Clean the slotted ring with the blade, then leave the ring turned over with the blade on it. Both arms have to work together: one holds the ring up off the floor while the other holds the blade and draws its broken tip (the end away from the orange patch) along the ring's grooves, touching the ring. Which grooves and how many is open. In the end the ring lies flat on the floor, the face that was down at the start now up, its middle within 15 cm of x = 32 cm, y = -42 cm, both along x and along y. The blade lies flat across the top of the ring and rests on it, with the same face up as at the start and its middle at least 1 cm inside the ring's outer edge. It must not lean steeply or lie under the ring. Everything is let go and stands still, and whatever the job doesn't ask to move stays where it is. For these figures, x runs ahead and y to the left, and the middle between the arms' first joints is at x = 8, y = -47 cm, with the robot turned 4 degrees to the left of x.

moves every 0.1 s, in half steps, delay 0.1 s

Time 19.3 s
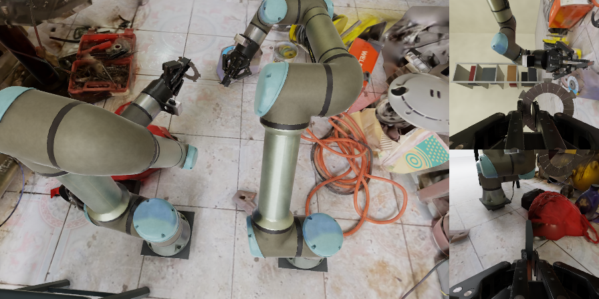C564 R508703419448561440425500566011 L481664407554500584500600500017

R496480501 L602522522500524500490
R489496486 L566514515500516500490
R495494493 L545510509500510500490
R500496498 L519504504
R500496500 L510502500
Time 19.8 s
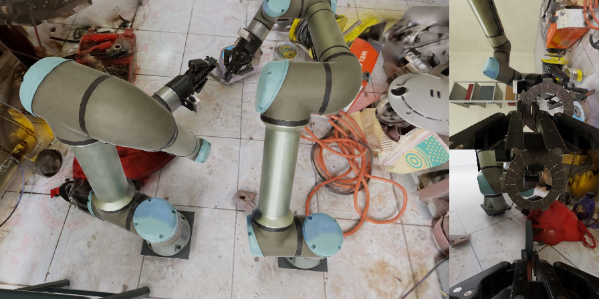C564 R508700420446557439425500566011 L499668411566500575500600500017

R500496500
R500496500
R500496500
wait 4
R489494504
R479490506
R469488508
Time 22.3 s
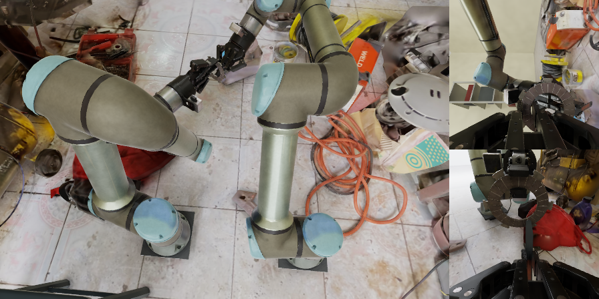C564 R502694419446557439425500566011 L500668411566500575500600500017

R507504493
R503506495
R502510498
R500512500
R498514500
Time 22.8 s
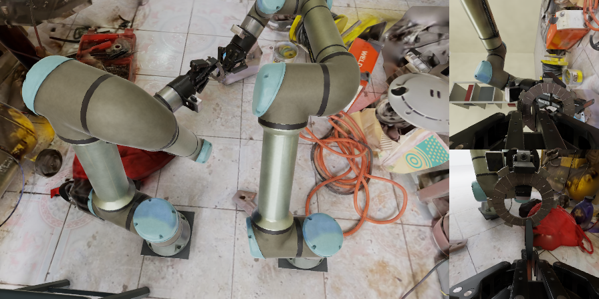C564 R503695418446558439425500566011 L500668411566500575500600500017

R498514500
R496514501
R502512498
R505510493
R510508490
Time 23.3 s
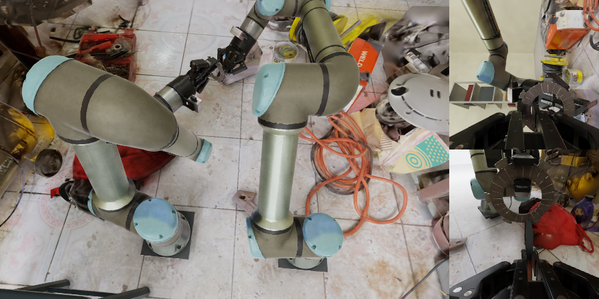C564 R502697418446558439425500566011 L500668411566500575500600500017

R512502489
R507498495
R504494497
R500492500
R500490500
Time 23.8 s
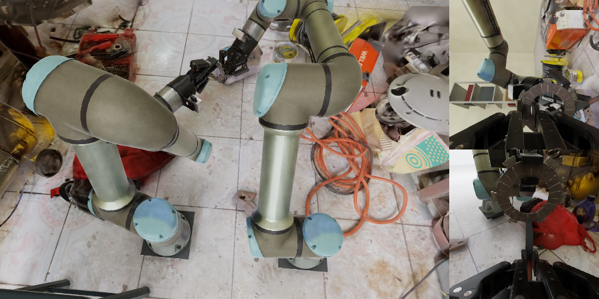C564 R504698417446557439425500566011 L500668411566500575500600500017

R500488500
R500488498
R503494495
R505496495
R505500495
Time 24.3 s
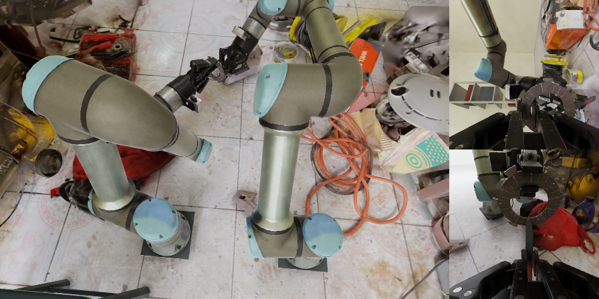C564 R504695416446558439425500566011 L500668411566500575500600500017

R505500495
R505500495
R505500495
R504502497
R504506497
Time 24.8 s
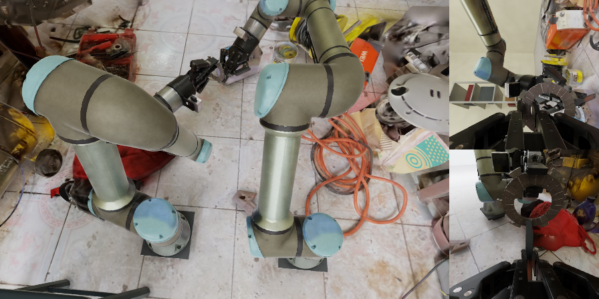C564 R505695415446558439425500566011 L500668411566500575500600500017

R502506498
R502506498
R502504498
R502506498
R502506498
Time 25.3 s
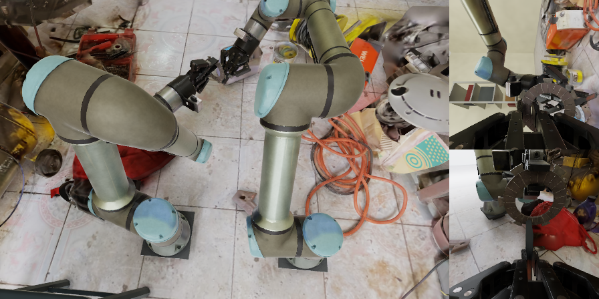C564 R505696415446557439425500566011 L500668411566500575500600500017

R502508498
R502506498
R502506500
R502504500
R502506500
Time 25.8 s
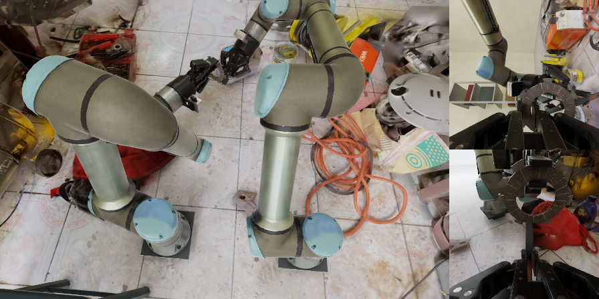C564 R505697415446557439425500566011 L500668411566500575500600500017

R502506498
R502506500
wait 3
R518502507501500496490
R533504514505500493490
R567508517514500487490 L497510486493500505490
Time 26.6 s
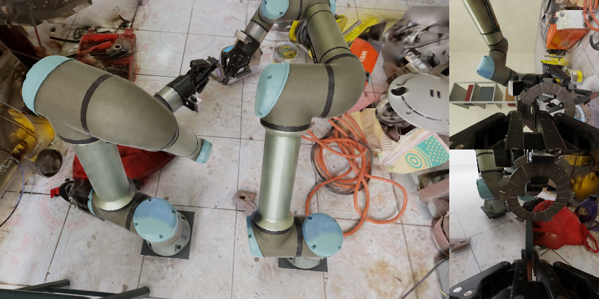C564 R507698415446558439425500566011 L500668411566500575500600500017

R587512517519500484490 L494520473486500513490
R609522496524500479490 L506548450474500524490
R616532481526500476490 L520570439467500531490
R615540452528500476490 L539596429458502537490
R607542442528500476490 L545604432455502540490
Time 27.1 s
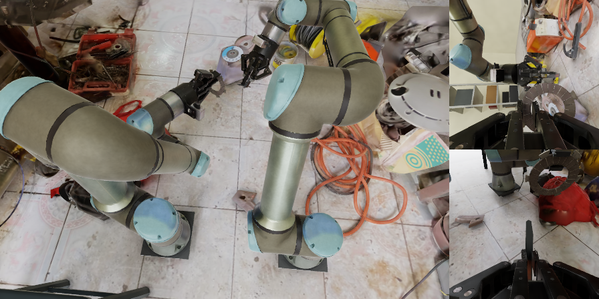C564 R528703415456575450425500566011 L502678402564523573485597483017

R595546426526500476490 L552612434451500542490
R590546421526500476490 L552614436452500544490
R582548412526500476490 L551616439452500544490
R580550409528500476490 L550616443451500542490
R573550406528500476490 L551618447451500542490
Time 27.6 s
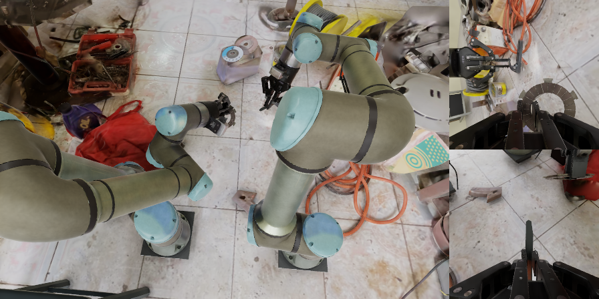C564 R548712400470589466425500566011 L512702389551564558457577452017

R571550404528500476490 L549620449451500542490
R566550401526500476490 L545624452451500542490
R565550399526500476490 L544624454451500542490
R561548400526500478490 L537626462451500542490
R560548400526500478490 L534628465451500542490
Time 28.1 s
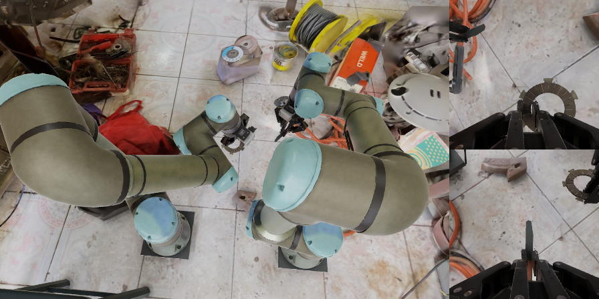C564 R565725376490599488425500566011 L524732377520595523437531429017

R548542415523500481490 L522610475462498534490
R539534429519500482490 L513594483472498524490
R525522454512500489490 L505562493488500511490
R516516468507500493490 L504544497495500503490
R508506488 L500518500
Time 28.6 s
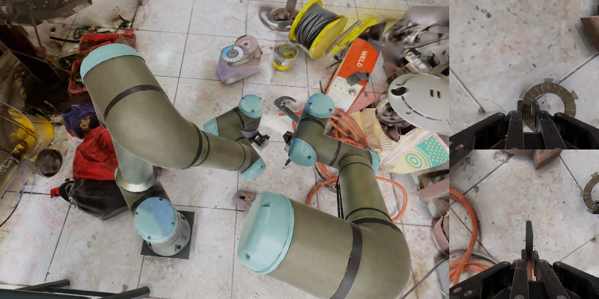C564 R574733360503600503425500566011 L528753372500600500434500425017

R501504494 L500510498
L498500498
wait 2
L500516500
L500530500
L500532500
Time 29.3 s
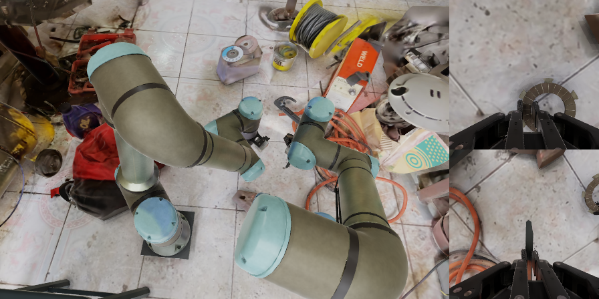C564 R575733359504600504425500566011 L528756372500600500434500425017

L498522498
L498512498
L498508498
L500504500
L500504500
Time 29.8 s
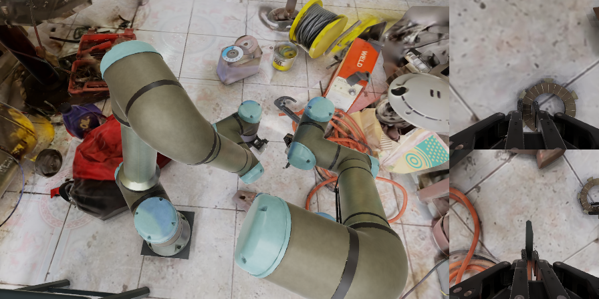C564 R575733359504600504425500566011 L528760372500600500434500425017

hold
hold
hold
hold
L500500500500500500514
L500500500500500500513
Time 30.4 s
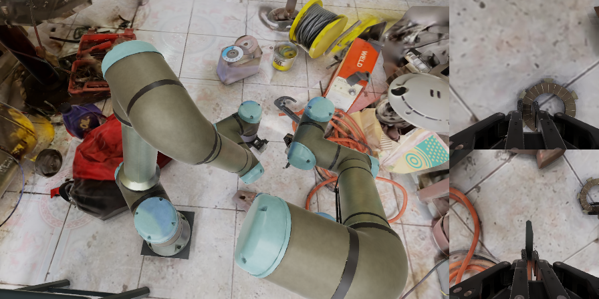C564 R575733359504600504425500566011 L528760372500600500434500425017

L500500500500500500513
L498500500500500500508
R488500502 L496482501
R476502505 L492462500
R453504508 L468432502
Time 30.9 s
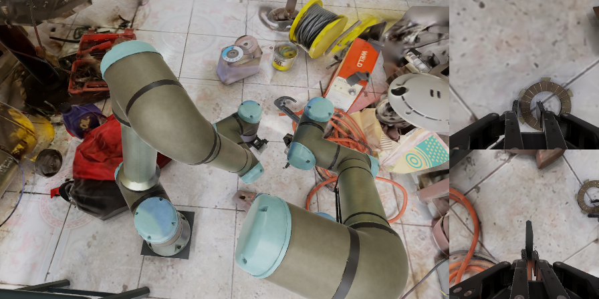C564 R574733359503600504425500566011 L528759372500600500434500425030

R439506512 L447416502
R421508514 L417406504
R416510517 L401408504
R409512516 L385416505
R410514518 L380422504
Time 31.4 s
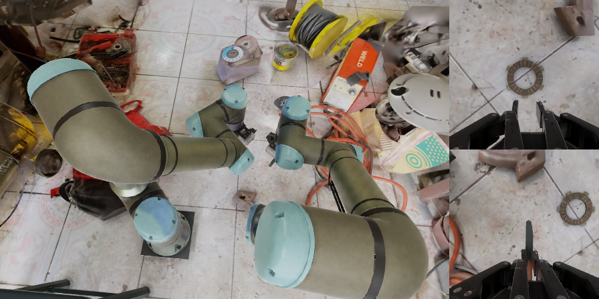C564 R558736361503600503425500566011 L512740373500600500434500425030

R410518518 L376430502
R412520520 L374432503
R414526519 L374438505
R414530519 L376440504
R420540520 L395448505
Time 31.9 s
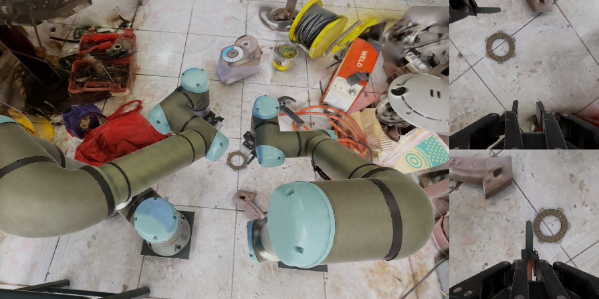C564 R538741365504600503425500566011 L484725374500600500434500425030

R427546523 L411458504
R451550520 L444474503
R469548517 L462482502
R490536510 L486492501
R495526507 L492494502
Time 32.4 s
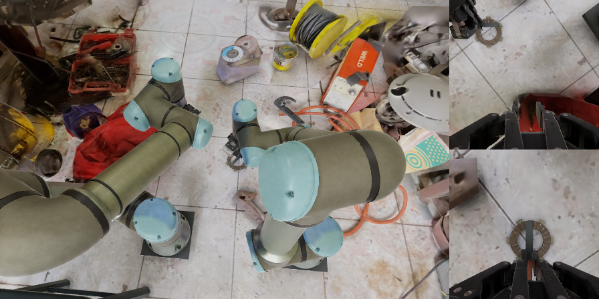C564 R526751368504600503425500566011 L469718374500600500434500425030

R501510506
R500504502
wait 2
R493504493
R485508485
R485520485
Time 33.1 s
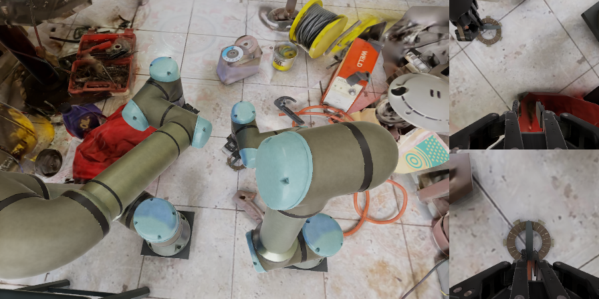C564 R525753369504600504425500566011 L468718374500600500434500425030

R490530490
R497528496
R497520496
R500510500
R500508500
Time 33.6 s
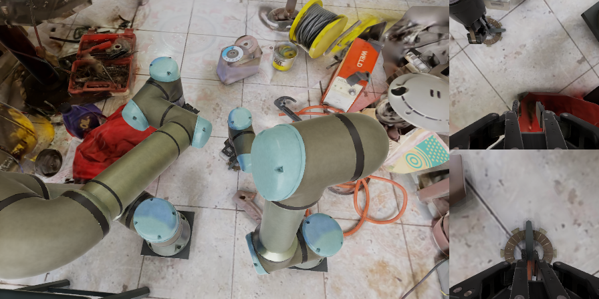C564 R523758367504600504425500566011 L468718374500600500434500425030

R500504500
R500502500
hold
hold
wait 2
R500500500500500500514
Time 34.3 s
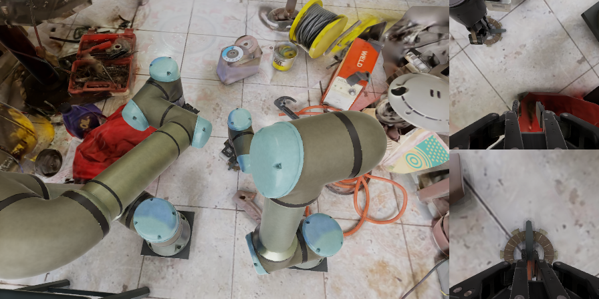C564 R523759367504600504425500566011 L468718374500600500434500425030

R500500500500500500514
R500500500500500500514
R500500500500500500505
R502484502
R502466502
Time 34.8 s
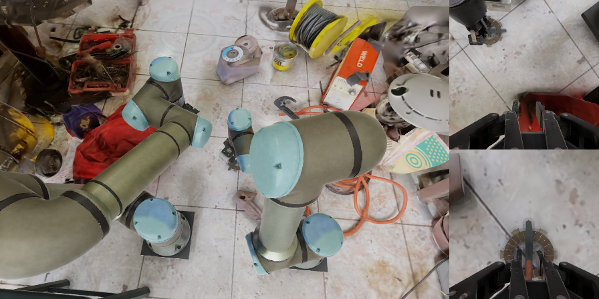C564 R523759366504600503425500566025 L468718374500600500434500425030

R513434505
R522414510
R548398517
R563396520
R580406525
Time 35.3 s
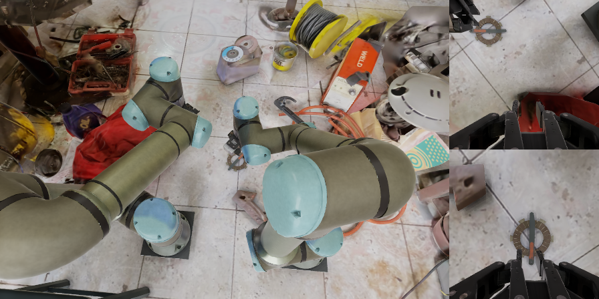C564 R528743368504600503425501566025 L468718374500600500434500425030

R587416525
R580438523
R569450521
R546470515
R533478512
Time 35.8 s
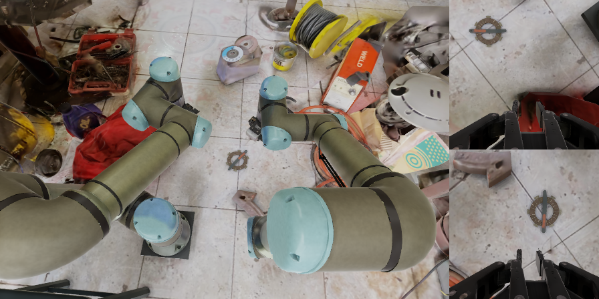C564 R546728372504600503425501566025 L468718374500600500434500425030

R513490505
R507494503
hold
hold
hold
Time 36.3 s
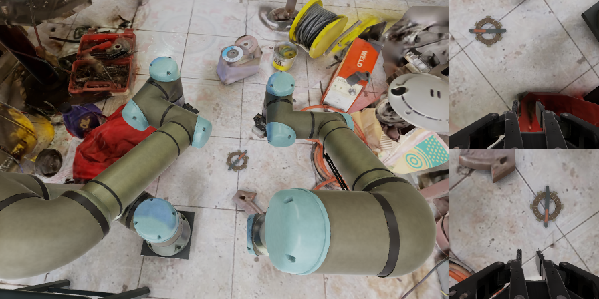C564 R548726373504600503425500566025 L468718374500600500434500425030

hold
hold
hold
hold
hold
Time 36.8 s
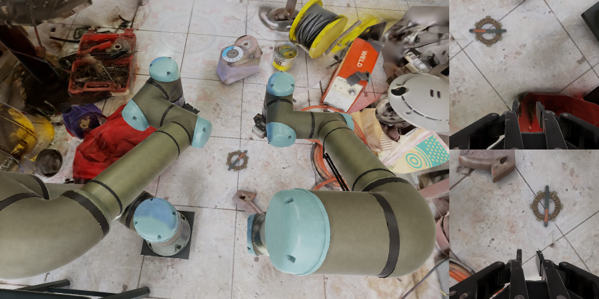C564 R549726373504600504425500566025 L468718374500600500434500425030

hold
hold
hold
hold
hold
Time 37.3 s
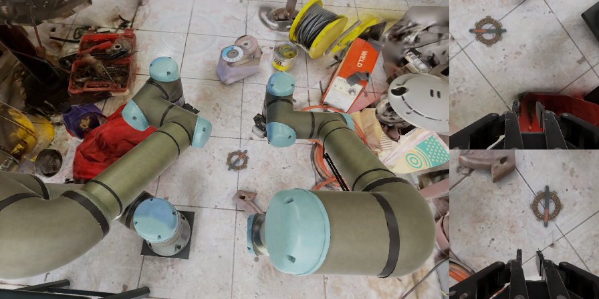C564 R549726373504600504425500566025 L468718374500600500434500425030

done
